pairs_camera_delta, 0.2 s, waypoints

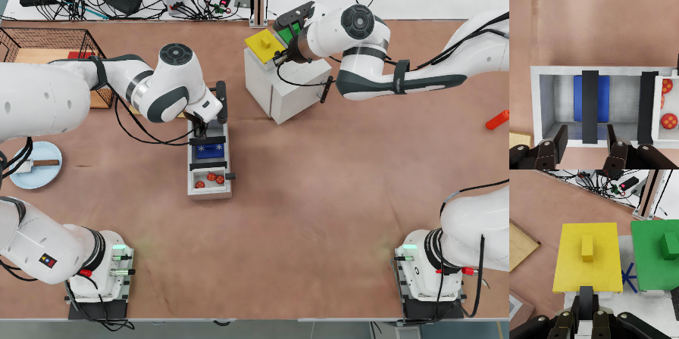R 79 -343 933, -37 -14 92, 81 -53 25, 17. L -168 -130 985, 0 35 94, 9 93 -35, 47. Camera 1044, 0 -34 -94

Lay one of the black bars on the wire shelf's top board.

R: position x=+2 y=-2 z=+5 rotation rx=+2.0 ry=+0.0 rz=+0.0 grip=-17 | L: position x=+2 y=+0 z=+1 rotation rx=+0.3 ry=+0.3 rz=+0.7 grip=+1
